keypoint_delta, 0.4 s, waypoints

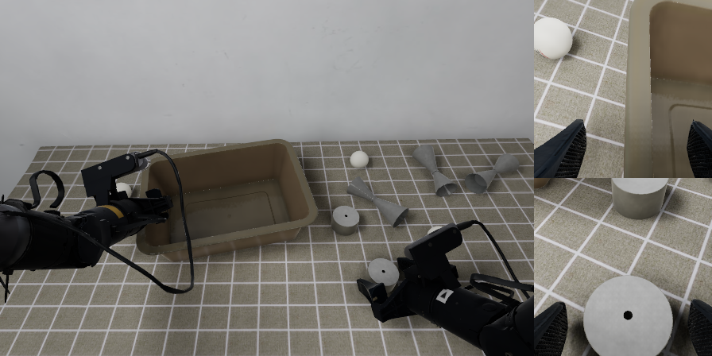R 179 514 260, -34 66 67, 89 0 45, 77. L -232 460 369, 2 67 74, 95 -25 19, 62. Camera 535, -2 72 69, 100 3 0

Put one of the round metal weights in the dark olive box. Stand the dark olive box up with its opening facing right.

R499502502499500500498500501 L498502502494499502503497502
